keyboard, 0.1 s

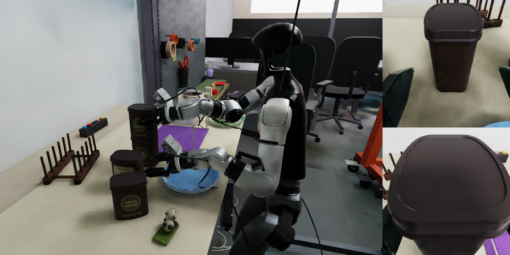R -165 326 882, -91 25 32, 33 -1 94, 85. L -132 426 721, -94 26 21, 22 0 98, 85. Camera 506, 0 38 92, 100 0 0

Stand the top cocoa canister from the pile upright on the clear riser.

R> s1 x42
